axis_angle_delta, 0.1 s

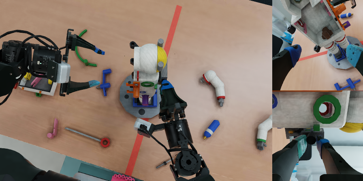R 312 -39 216, 87 49 0, 0 0 100, 14. L 305 135 230, 24 -93 -27, -81 -4 -58, 69. Camera 60 -38 912, 30 9 -95, 28 -96 0

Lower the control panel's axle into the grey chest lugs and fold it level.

right position: 0.1 -0.2 0.1; rotation: 0.99 0.15 -0.02 3.2; gripper: 0.0
left position: 0.0 0.0 0.0; rotation: -0.89 -0.45 -0.11 0.1; gripper: 7.0
